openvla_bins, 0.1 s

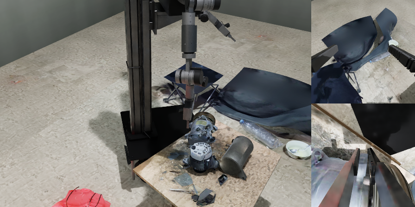R 185 124 1971, 1 83 56, 20 -55 81, 14. L 539 -472 2454, 71 47 52, 20 57 -79, 92. Base. Camera 1281, 0 -83 -56

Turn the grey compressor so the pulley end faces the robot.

125 128 127 127 127 129 73 128 128 128 128 128 128 255 128 128 128
